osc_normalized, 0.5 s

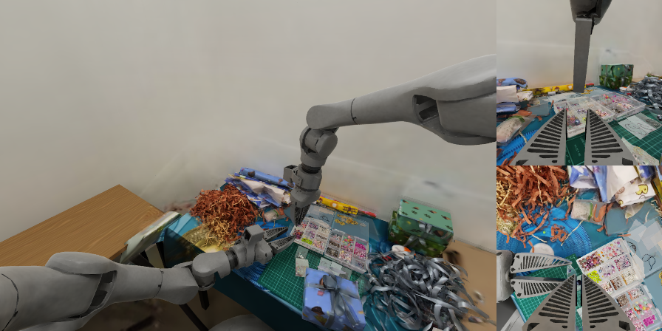R 419 -155 120, 5 3 -100, 53 -85 0, 7. L 405 -128 70, 53 -84 -14, -85 -53 0, 34. Base. Camera -118 25 675, 86 0 -51, 0 -100 0

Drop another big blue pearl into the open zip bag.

[-0.005, 0.067, 0.009, 0.005, -0.011, 0.009, 1.00, 0.000, 0.000, 0.000, 0.000, 0.000, 0.000, 0.49, 0.000, 0.000, 0.000]
